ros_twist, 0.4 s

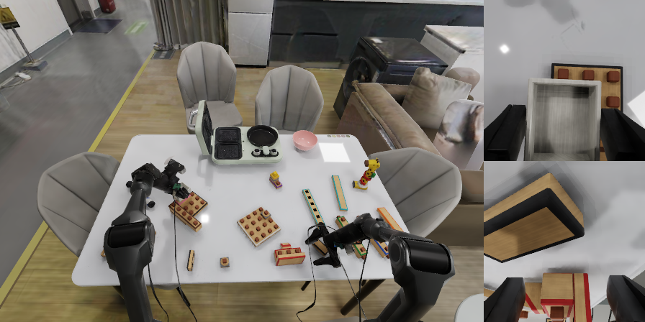R 267 -209 34, -4 61 -79, -100 -9 -1, 59. L 498 291 103, 36 -31 -88, -64 -77 1, 51. Camera -74 79 875, 69 -4 -73, -3 -100 2

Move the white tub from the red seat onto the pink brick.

right_twist: {linear: {x: 0.000, y: 0.000, z: 0.000}, angular: {x: 0.00, y: 0.00, z: 0.00}}
right_gripper: {position: 0.059}
left_twist: {linear: {x: 0.003, y: 0.000, z: -0.008}, angular: {x: 0.01, y: 0.12, z: 0.00}}
left_gripper: {position: 0.038}
